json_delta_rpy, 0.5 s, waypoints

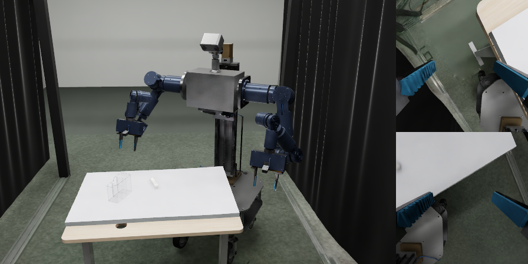R 378 -420 130, 28 0 -96, 3 -100 0, 92. L 454 426 120, 24 0 -97, 0 -100 0, 91. Base. Camera 1896 782 918, -84 -41 -34, -44 90 0

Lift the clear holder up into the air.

{"right": {"position": {"x": 145.5, "y": 118.2, "z": 22.3}, "rotation": {"roll": -0.5, "pitch": -8.9, "yaw": -12.7}}, "left": {"position": {"x": -0.1, "y": -0.1, "z": -0.2}}, "base": {"forward": 0.0, "left": -0.3, "turn_left": 0.0}}
